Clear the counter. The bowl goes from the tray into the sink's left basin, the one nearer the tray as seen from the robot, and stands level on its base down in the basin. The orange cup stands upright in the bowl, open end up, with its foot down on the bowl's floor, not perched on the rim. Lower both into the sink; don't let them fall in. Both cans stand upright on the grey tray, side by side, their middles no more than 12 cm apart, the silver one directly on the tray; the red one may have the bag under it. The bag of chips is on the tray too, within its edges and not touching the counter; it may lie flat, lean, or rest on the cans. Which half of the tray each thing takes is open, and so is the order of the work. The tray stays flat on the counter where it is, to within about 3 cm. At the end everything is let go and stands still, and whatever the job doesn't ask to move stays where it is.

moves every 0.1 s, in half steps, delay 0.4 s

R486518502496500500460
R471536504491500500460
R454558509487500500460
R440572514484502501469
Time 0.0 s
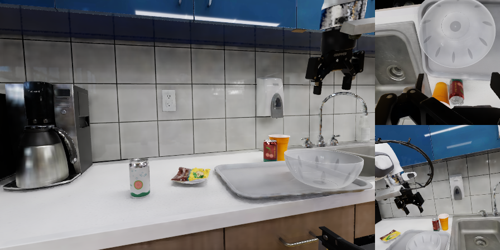C503 R603489384511595528401514492088e603408248

R441570517486502502478
R440574520485502504487
R439574522485502504500
R442564521485504504500
R438564524483504503500
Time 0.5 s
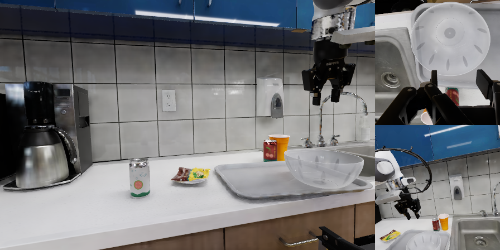C503 R598497384511597522401514491051e603405254

R439562527483504503500
R441560528486502502500
R455544525490502502500
R461536522492504503500
R465530519492504503500
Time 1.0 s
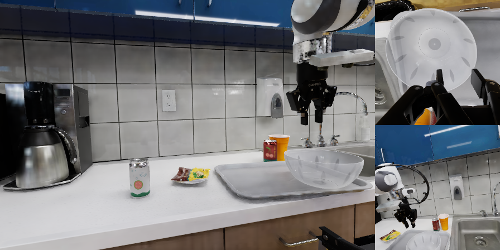C503 R588510385511599512401512490043e601399269

R466526517494504504500
R466522517495502502500
R468520516
R474514514
R476512513498504504500
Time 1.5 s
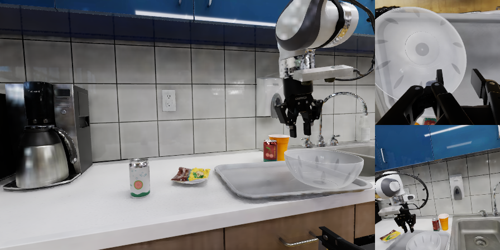C503 R582519387510599505401511489043e599396282

R479510512
R477512511496504503500
R477512511
R479508512
R482504511
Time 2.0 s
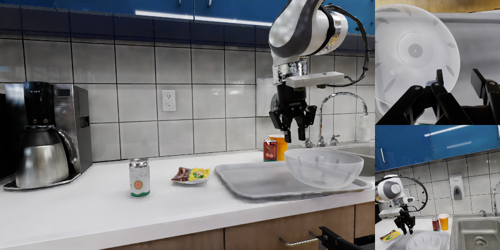C503 R579523388510599502401511489043e598395288

R484500510
R487498509
R487498509
R490498507
R493500506
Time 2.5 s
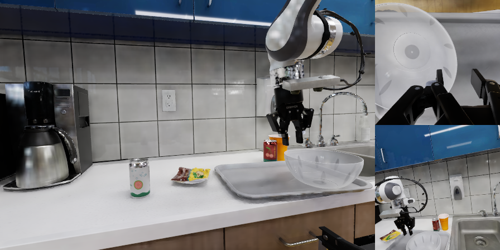C503 R578525388511599500401510489043e597395291

R495500502
R496500503
R496500503
R496500503
R496500503
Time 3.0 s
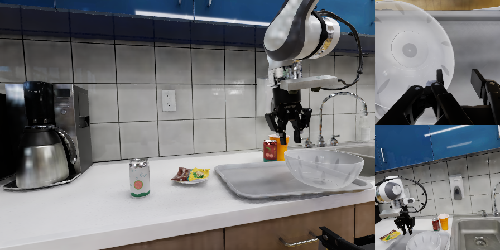C503 R576524389510600500401510490043e597395292

R496500503
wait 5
R503524499
R503544499
R504546497
R507552494
R511548496
R513542495
R515538496
R517530497
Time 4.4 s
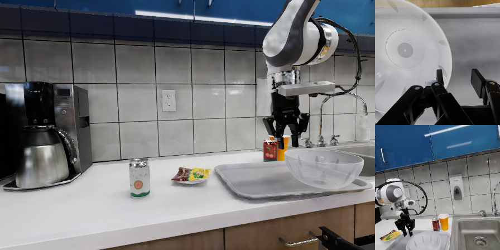C503 R575529390509600500401509490043e596395296

R520526496
R521522497
R521522497
R521522497
R520518494
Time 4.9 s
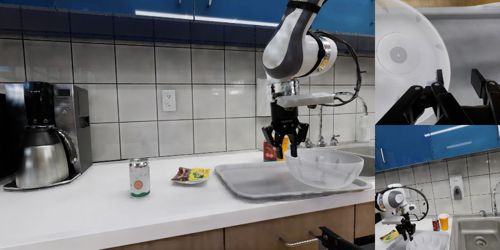C503 R574536390507600500401507491043e595396302

R520512494
R520508494
R520504496
R520502496
R520502496
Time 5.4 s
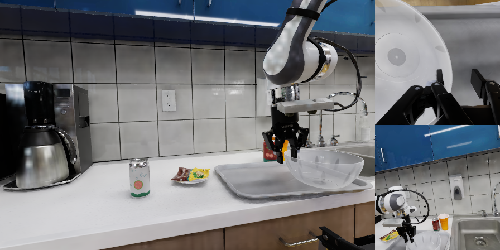C503 R575539390508600500401507491043e594396305

R520502496
R520502496
R516502494
R510500493
R504498495
R502496496
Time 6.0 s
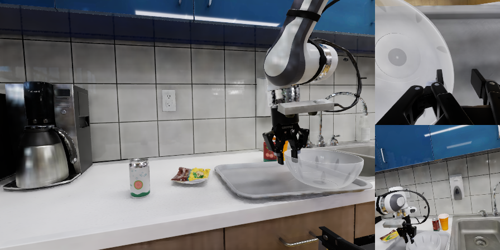C503 R575540390508600500401508491043e594396306

R501494498
R501494498
R501494498
R501494498
R501494498
R501494498
R501494498
R501496498
R502496496
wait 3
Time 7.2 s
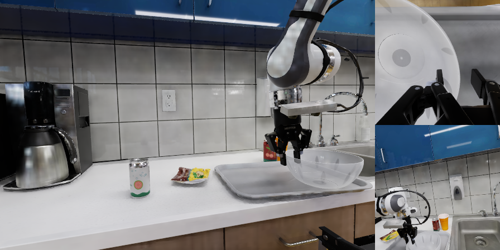C503 R577540390509600500401509490043e594396305

hold
hold
R500500500500500500460
R500500500500500500460
R500500500500500500460
R500500500500500500469
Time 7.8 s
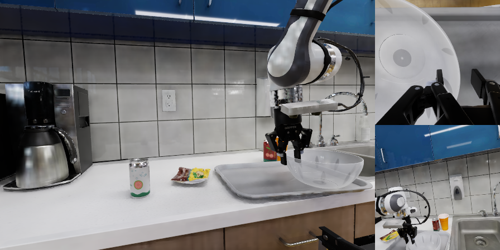C503 R577540390509600501401509490043e595396305

R500500500500500500478
R500500500500500500488
R500500500500500500495
R500500500500500500495
R500500500500500500495
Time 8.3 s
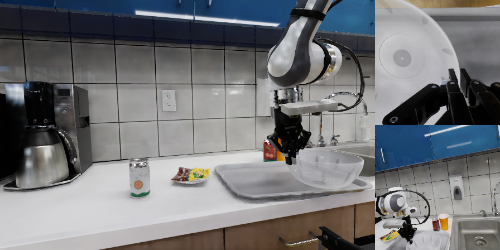C503 R577540390509600501401509490009e595396304

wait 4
R500474500
R500446500
R521436516
R544432529
R553442538
R566462548495498502495
R570478553492498503495
R571490555492498503495
